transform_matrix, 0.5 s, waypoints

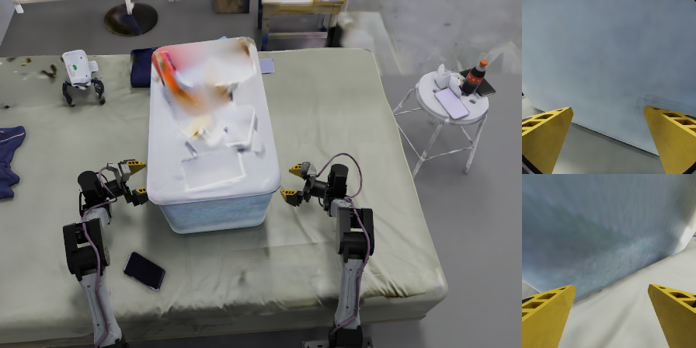R 548 -214 101, 40 91 -12, 91 -41 -6, 94. L 556 257 153, 37 -93 0, -93 -37 2, 94. Camera -245 -8 1354, 55 -8 -83, -8 -100 4
right matrix: 0.103 0.911 0.398 0.548 0.084 -0.407 0.909 -0.214 0.991 -0.060 -0.119 0.101; gripper: 0.094
left matrix: 0.019 -0.929 0.370 0.556 0.011 -0.370 -0.929 0.257 1.000 0.022 0.003 0.153; gripper: 0.094

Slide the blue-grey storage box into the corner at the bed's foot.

right matrix: 0.030 0.958 0.285 0.589 0.015 -0.286 0.958 -0.194 0.999 -0.024 -0.023 0.145
